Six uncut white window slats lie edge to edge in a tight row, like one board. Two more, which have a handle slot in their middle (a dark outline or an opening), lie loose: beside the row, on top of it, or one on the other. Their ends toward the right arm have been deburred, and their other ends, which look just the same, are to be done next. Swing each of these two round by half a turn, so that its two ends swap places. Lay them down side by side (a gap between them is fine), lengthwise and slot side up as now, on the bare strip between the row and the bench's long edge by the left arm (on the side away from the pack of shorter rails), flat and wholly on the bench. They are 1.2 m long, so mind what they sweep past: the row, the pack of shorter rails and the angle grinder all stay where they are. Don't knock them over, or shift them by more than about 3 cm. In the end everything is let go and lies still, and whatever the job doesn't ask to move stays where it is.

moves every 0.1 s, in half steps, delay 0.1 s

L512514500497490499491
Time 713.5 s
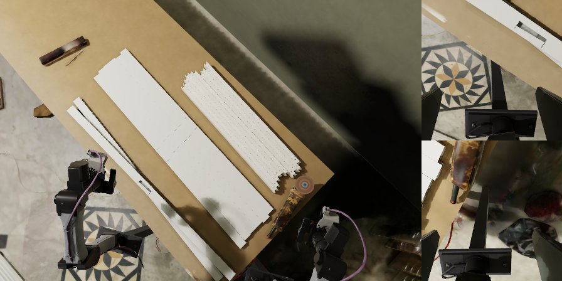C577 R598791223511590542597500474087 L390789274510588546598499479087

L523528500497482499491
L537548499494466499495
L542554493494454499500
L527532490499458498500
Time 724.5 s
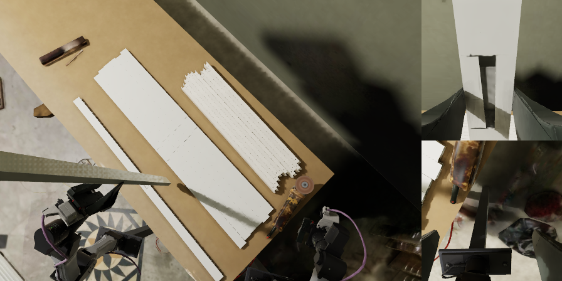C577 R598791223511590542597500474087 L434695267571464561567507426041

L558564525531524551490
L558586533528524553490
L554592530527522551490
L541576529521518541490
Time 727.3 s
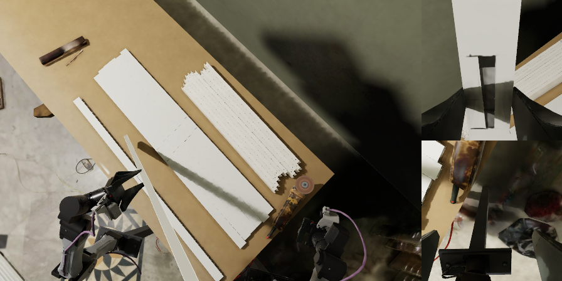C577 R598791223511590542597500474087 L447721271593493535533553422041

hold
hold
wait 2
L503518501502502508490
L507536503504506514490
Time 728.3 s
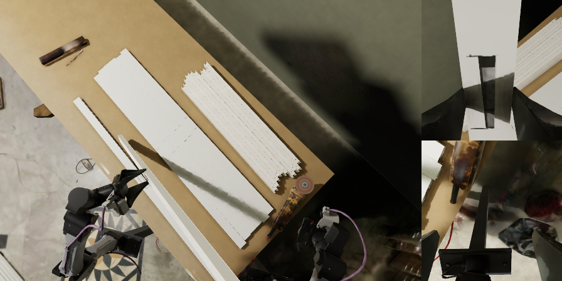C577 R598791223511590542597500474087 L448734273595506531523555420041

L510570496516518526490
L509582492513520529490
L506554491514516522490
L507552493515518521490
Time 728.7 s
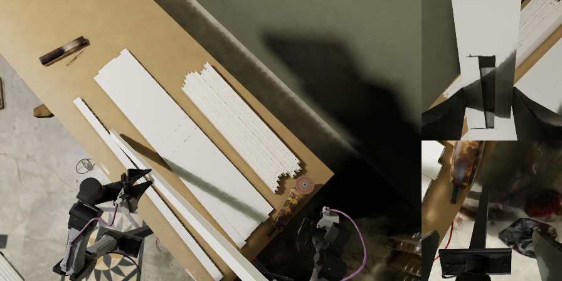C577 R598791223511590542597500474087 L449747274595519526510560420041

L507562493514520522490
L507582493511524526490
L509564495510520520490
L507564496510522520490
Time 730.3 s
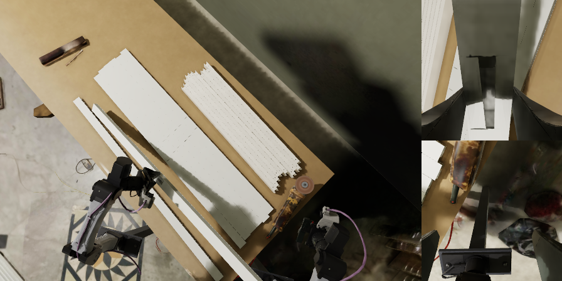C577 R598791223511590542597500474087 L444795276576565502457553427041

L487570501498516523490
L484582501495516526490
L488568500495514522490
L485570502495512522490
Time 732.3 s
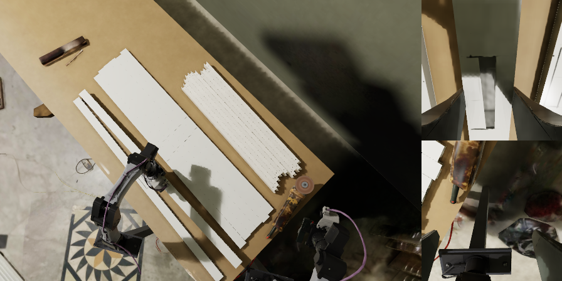C577 R598791223511590542597500474087 L428854289521596479428500431041

L503548493499504506490
L499546475491504508490
L500538474490504506490
L504528479493504504490
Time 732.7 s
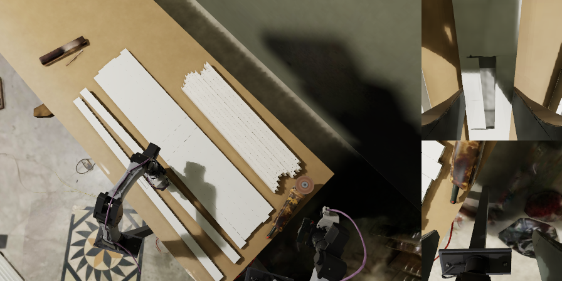C577 R598791223511590542597500474087 L428860291520596482428502431041

L504516479493504504490
L504512479493504504490
L502510480493504504538
L502510480493504504538
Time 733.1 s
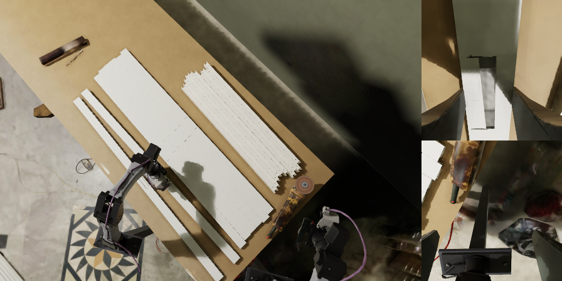C577 R598791223511590542597500474087 L428861291520596482428502431045

L502508480493504504532
L502508480493504504500
L501508483493502504500
L499508487495502503500
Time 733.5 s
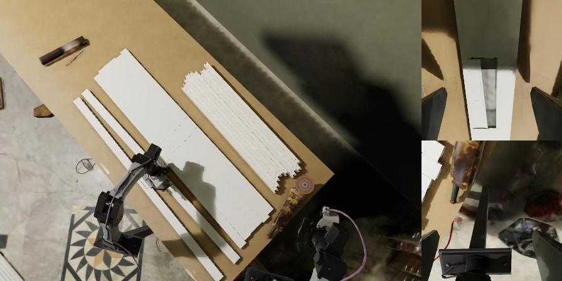C577 R598791223511590542597500474087 L429861290520596482427502432078

L497508488495500503500
L501496497
L504482507
L508452516
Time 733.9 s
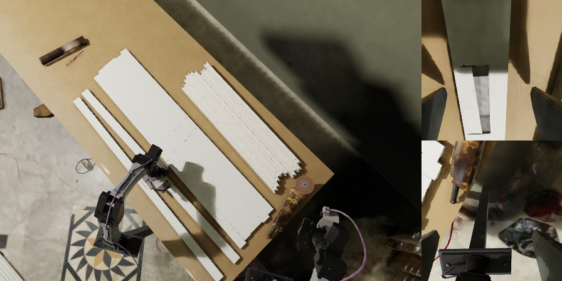C577 R598791223511590542597500474087 L428862287517596477426496432078

L513422529507500496500
L504402518510500496500
L495392508514502496500
L479398489517502497500
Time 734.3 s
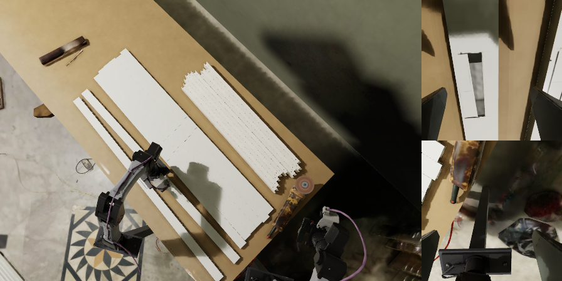C577 R598791223511590542597500474087 L427853286514595472426491433078

L468400482522502494500
L467420480518502496500
L458452467511502498500
L455476469509500499500
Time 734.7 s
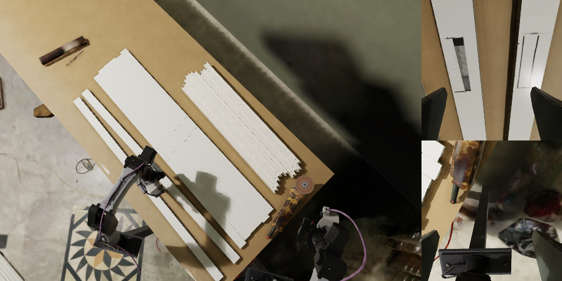C577 R598791223511590542597500474087 L423842281515596478424496435078

L456484471509500499500
L465480482512500497500
L474478492512500497500
L480486498512498497500
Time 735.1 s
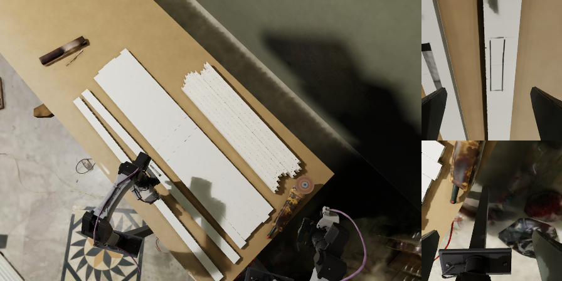C577 R598791223511590542597500474087 L417842274513596477424495436078

L485492502511498498500
L485496502510498496500
L486496504510498496500
L486494504510498496500
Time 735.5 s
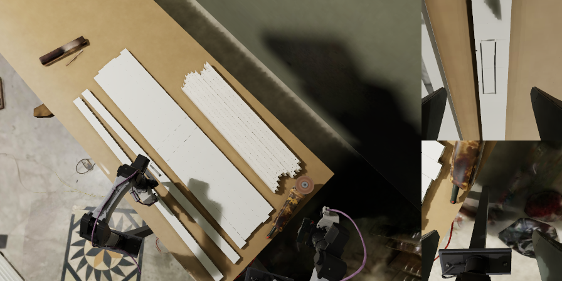C577 R598791223511590542597500474087 L415844273512597477423495436078

L488492503511498498500
L489490505512498497500
L491486508511496495500
L493482511510496496500
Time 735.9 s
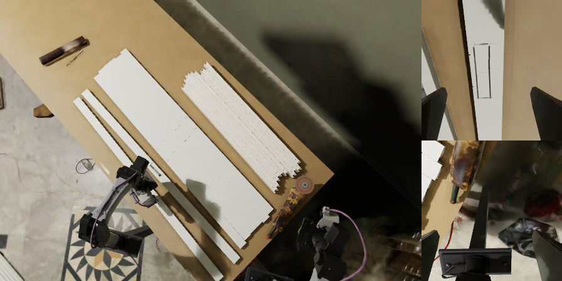C577 R598791223511590542597500474087 L414846271512597478423495436078

L494482513510496496500
L496482512510498496500
L496482512510498496500
L496484509508498498500
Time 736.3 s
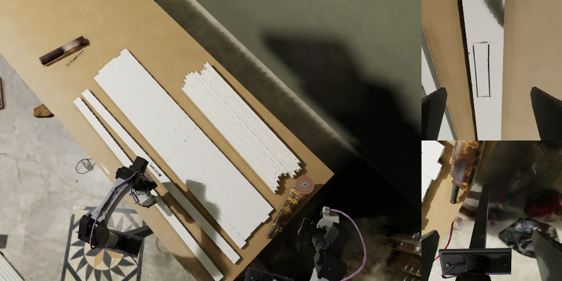C577 R598791223511590542597500474087 L414845272513597480424497436078

L497490507505498497500
L499496506
hold
hold
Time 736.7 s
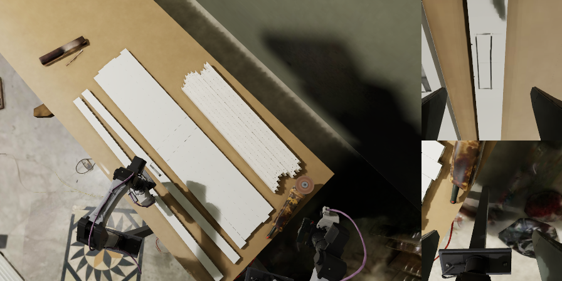C577 R598791223511590542597500474087 L413844273514597482424499435078

hold
L501528494
L499558491
L496582482
L496580482494502501500
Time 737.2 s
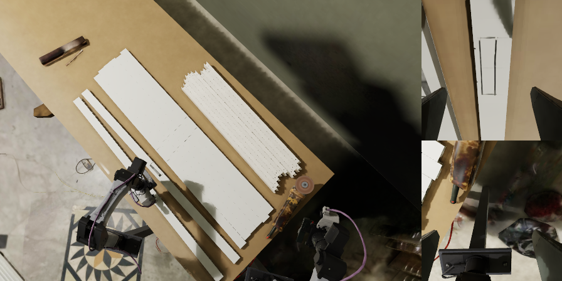C577 R598791223511590542597500474087 L414851273515598486424502435078

L497578483492502502500
L498568485490500504500
L497560483489500505500
L498544485490500504500
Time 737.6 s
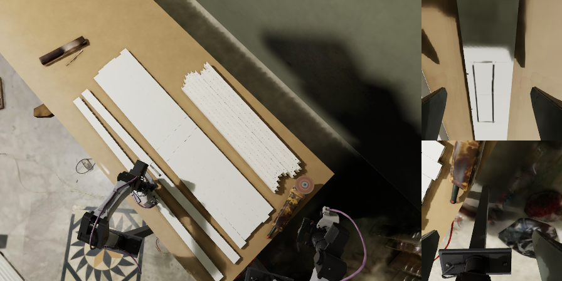C577 R598791223511590542597500474087 L414860273515598486424503435078

L499536487490500504500
L497528488490500504500
L497524488492500502500
L497520488492500502460
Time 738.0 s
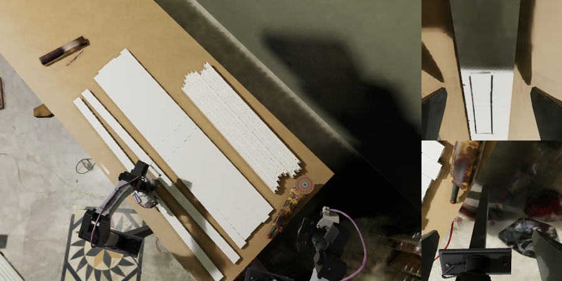C577 R598791223511590542597500474087 L413862273515598486424502435078

L497520488492500502460
L498518489492500502460
L497518488492500502460
L498518489492500502460
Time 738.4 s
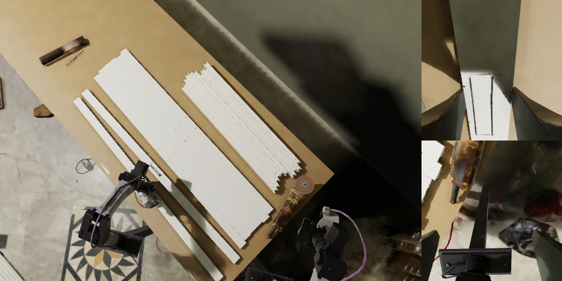C577 R598791223511590542597500474087 L413862273515598486424502435041

L498516489492500502460
L500498493492500502490
L502480496492500502490
L502450499
L505420504
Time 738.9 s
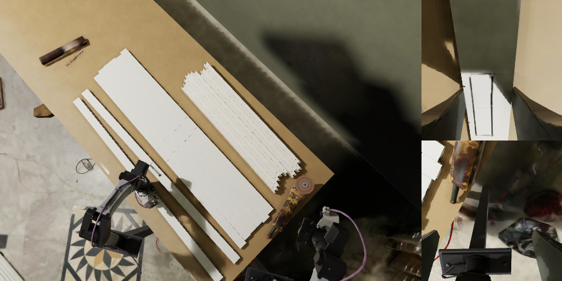C577 R598791223511590542597500474087 L412861270512597479424496435041

L512428523510500496490
L517444534516500492490
L515456528516500492490
L514458527515500493490
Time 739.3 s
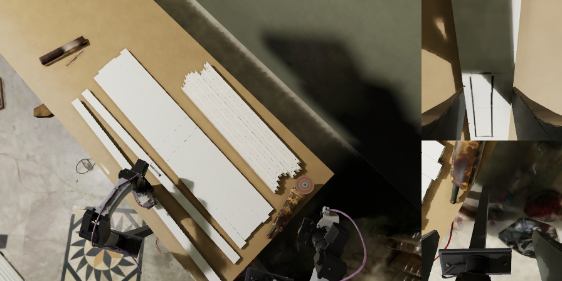C577 R598791223511590542597500474087 L412857269511596476424493436041

L514458527515500493490
L514458527515500493490
L511466521513500494490
L507478512508500498490
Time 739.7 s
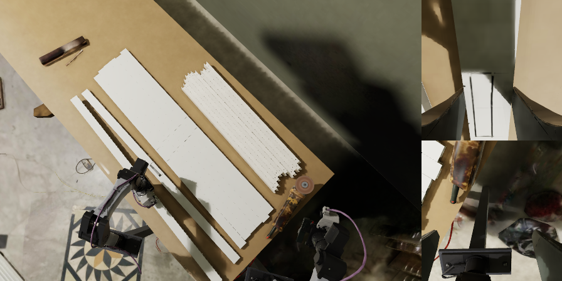C577 R598791223511590542597500474087 L413853272513597482424498435041

L504492502
hold
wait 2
L507480493502498492490
L514462484503496486490
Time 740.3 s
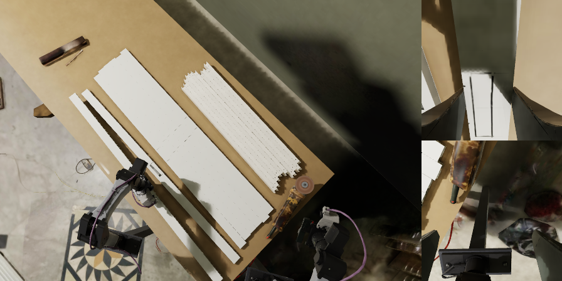C577 R598791223511590542597500474087 L413852273514597483424499435041

L530432472506496475490
L541414463507494465490
L550396455506492456490
L558384450507492451490
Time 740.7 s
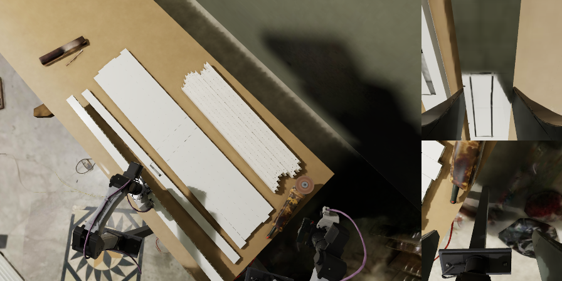C577 R598791223511590542597500474087 L416838267527596488426512434041

L565378448507492446490
L568376446506494445490
L568376446503494444490
L565374446501494445490
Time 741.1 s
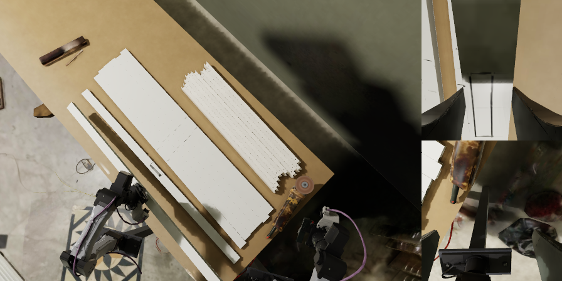C577 R598791223511590542597500474087 L423817259550587496435535433041

L564370447500492443490
L561366446499492442490
L556364447498494443490
L553362449495494442490
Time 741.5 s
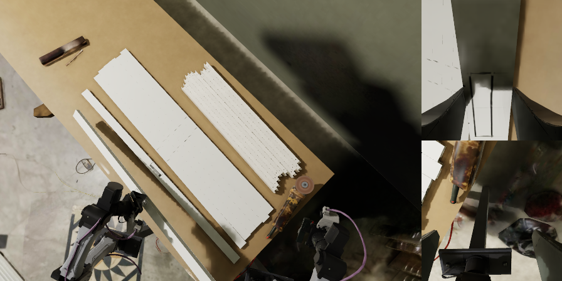C577 R598791223511590542597500474087 L430796251571570505450555433041

L551360452493494443490
L544358454490494442490
L537358454487494445490
L531358455485496446490
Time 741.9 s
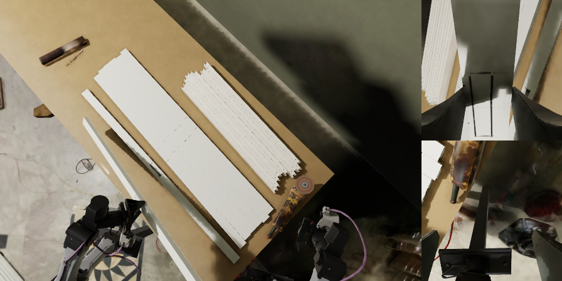C577 R598791223511590542597500474087 L435772245587547512472569433041

L523358458482496448490
L516360462477494448490
L508362467474494450490
L500364474471492452490
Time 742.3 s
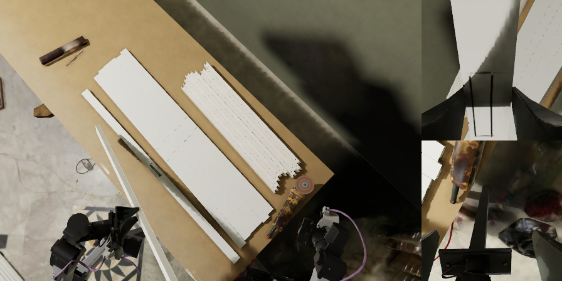C577 R598791223511590542597500474087 L437747239596521517496573432041

L497368483466492453490
L493370497464488454490
L490380506461488456490
L489392523456486459490
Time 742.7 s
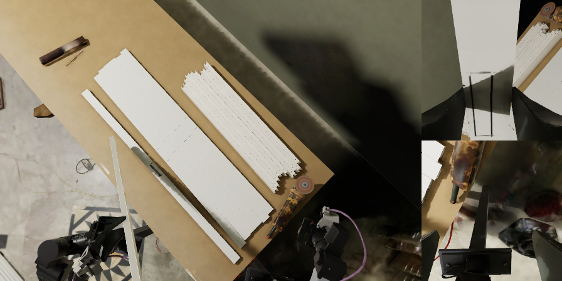C577 R598791223511590542597500474087 L433721232597495522520567428041

L488406542453486461490
L488414557450484460490
L484424566450484460490
L479430572449484459490
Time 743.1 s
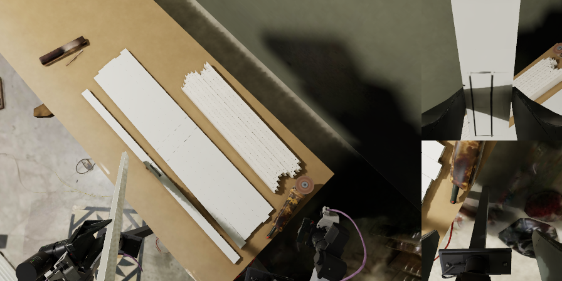C577 R598791223511590542597500474087 L430704234593479531537549421041

L471442579449484459490
L469452583448486457490
L466470589445488456490
L462480594445486456490
